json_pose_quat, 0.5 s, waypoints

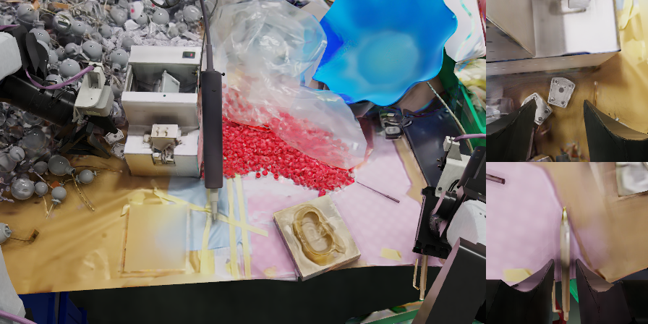R 294 -326 17, 41 -4 -91, -9 -100 0, 22. L 393 230 37, 5 -78 -62, -100 -3 -4, 48. Camera -64 -85 813, 50 8 -86, 16 -99 0
{"right": {"position": [0.294, -0.326, 0.017], "rotation": [0.010, 0.977, -0.045, 0.209], "gripper": 0.022}, "left": {"position": [0.393, 0.230, 0.037], "rotation": [0.290, 0.639, -0.634, 0.325], "gripper": 0.048}}

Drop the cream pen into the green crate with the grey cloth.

{"right": {"position": [0.292, -0.325, 0.013], "rotation": [0.006, 0.978, -0.041, 0.206], "gripper": 0.021}, "left": {"position": [0.391, 0.213, 0.015], "rotation": [0.315, 0.644, -0.624, 0.312], "gripper": 0.047}}
